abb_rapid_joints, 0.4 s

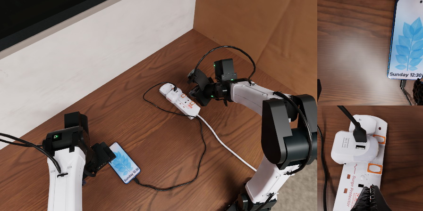R joints -31 105 64 -15 -29 -35, 414 -410 89, 66 15 -73, 21 -98 -1, 0. L joints -28 132 124 -83 1 -27, 399 50 115, -2 1 -100, 2 -100 -1, 89. Camera 144 -3 784, 39 -33 -86, -66 -75 -1
T_ROB_R: MoveAbsJ [-30.9,105.2,63.9,-15.0,-28.9,-34.6], vmax, fine, tool0;
T_ROB_R: g_MoveTo 0.0;
T_ROB_L: MoveAbsJ [-27.7,132.4,124.4,-82.8,0.6,-27.4], vmax, fine, tool0;
T_ROB_L: g_MoveTo 89.3;

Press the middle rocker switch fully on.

T_ROB_R: MoveAbsJ [-30.0,106.9,64.4,-13.8,-28.2,-33.8], vmax, fine, tool0;
T_ROB_L: g_MoveTo 89.8;
